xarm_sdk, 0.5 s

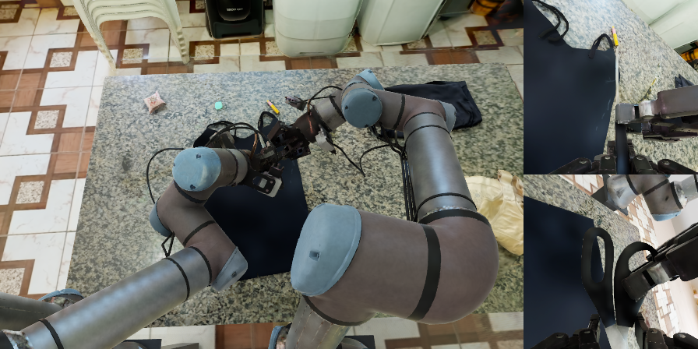R 522 -95 196, -28 77 -57, 13 62 77, 39. L 479 -86 220, 40 -44 -80, 28 -77 57, 13. Camera 99 -66 1000, 41 -1 -91, -2 -100 0
right.set_servo_cartesian([522.1, -95.2, 196.3, 126.8, -16.2, -171.5])
right.set_gripper_position(376)
left.set_servo_cartesian([479.2, -86.0, 219.9, 144.7, -10.7, 27.5])
left.set_gripper_position(124)

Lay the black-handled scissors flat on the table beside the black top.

right.set_servo_cartesian([522.7, -95.8, 196.1, 126.8, -16.1, -171.6])
right.set_gripper_position(636)
left.set_servo_cartesian([479.8, -86.5, 219.8, 144.7, -10.7, 27.6])
left.set_gripper_position(0)
